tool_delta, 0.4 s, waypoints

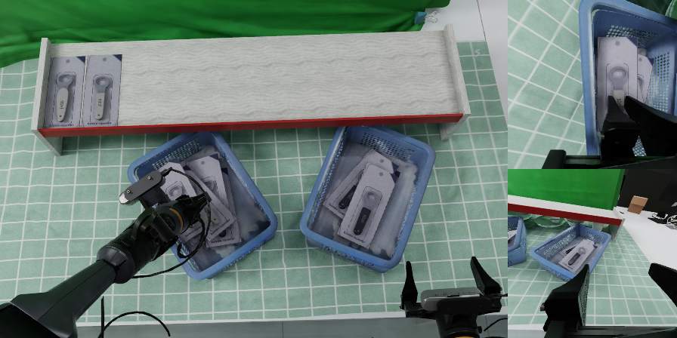R 317 884 151, 2 39 92, 99 -16 4, 100. L -135 969 275, 10 91 41, 83 -30 46, 22. Camera 1024, 0 94 35, 100 0 0

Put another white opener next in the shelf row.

R500500500500500500500 L503504488501500500493
